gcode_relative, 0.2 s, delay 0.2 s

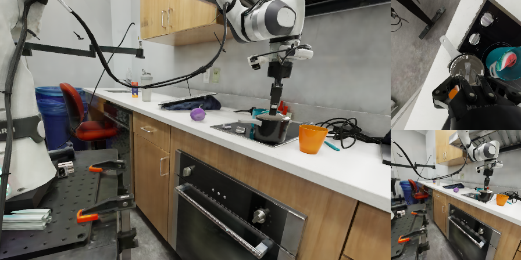R 710 41 103, 0 0 -100, 68 73 0, 33. Camera 209 -476 201, 37 89 -26, 93 -36 6

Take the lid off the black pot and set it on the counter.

G91 G1 X0.0 Y0.0 Z0.0 A0.0 B0.0 C0.0 S0.0
